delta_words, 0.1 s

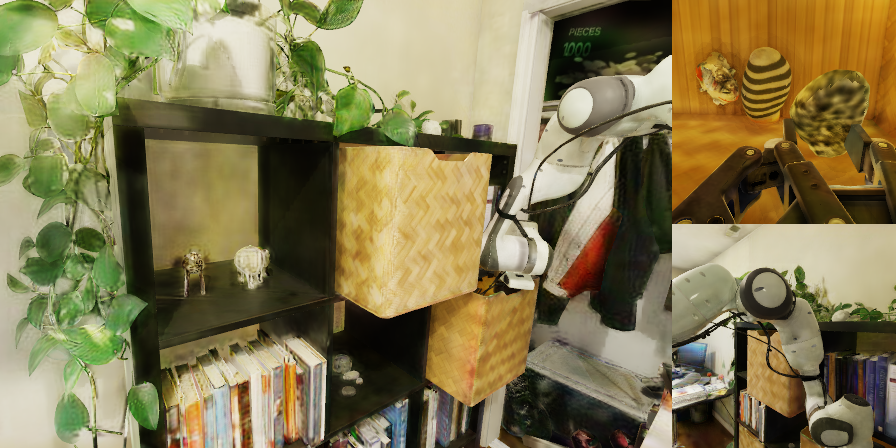R 515 488 945, -5 100 7, 80 0 60, 40. Camera 646, 1 18 98, 100 -3 0

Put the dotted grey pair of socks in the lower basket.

R left 5 down 16 away 8 tipnear 4 cw 1 tipright 2 close 40
